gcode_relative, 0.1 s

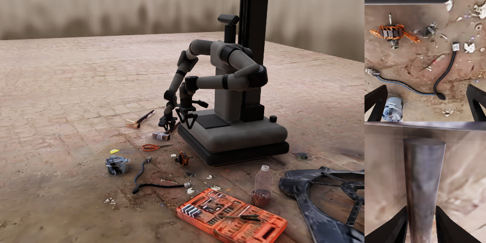R 206 -381 21, -6 -6 -100, 72 -70 0, 31. L 297 182 278, -2 1 -100, -1 100 1, 89. Camera 868 1701 882, -32 -88 -34, -94 34 0

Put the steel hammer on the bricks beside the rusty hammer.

T1 G91 G1 X0.9 Y-0.8 Z7.1 A-0.2 B0.0 C0.1 S0.0
T2 G91 G1 X0.0 Y0.0 Z0.0 A0.0 B0.0 C0.0 S89.1
